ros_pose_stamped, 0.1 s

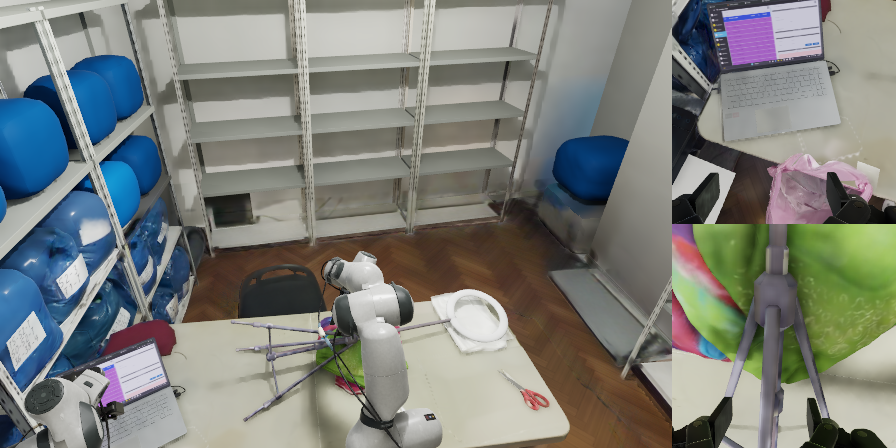R 605 -409 161, -3 41 -91, -99 8 7, 66. L 343 383 395, 46 1 -89, 1 -100 -1, 89. Camera -523 52 1411, 78 -33 -52, -40 -92 -2
right_pose: {position: {x: 0.6049, y: -0.4092, z: 0.1613}, orientation: {x: -0.657, y: 0.724, z: 0.167, w: 0.131}}
right_gripper: {position: 0.0664}
left_pose: {position: {x: 0.3434, y: 0.3833, z: 0.3952}, orientation: {x: -0.971, y: -0.002, z: -0.238, w: 0.005}}
left_gripper: {position: 0.0892}

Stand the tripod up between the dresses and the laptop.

right_pose: {position: {x: 0.6066, y: -0.4057, z: 0.1598}, orientation: {x: -0.635, y: 0.737, z: 0.187, w: 0.136}}
right_gripper: {position: 0.0672}
